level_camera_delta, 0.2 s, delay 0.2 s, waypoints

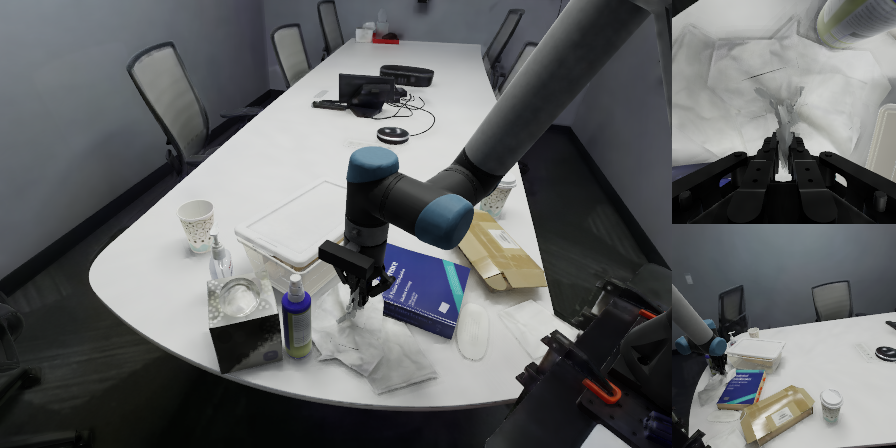R 63 538 504, 0 100 0, -84 0 54, 7. Camera 619, 2 59 81, 100 -3 0

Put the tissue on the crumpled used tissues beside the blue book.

R502511498500500499493
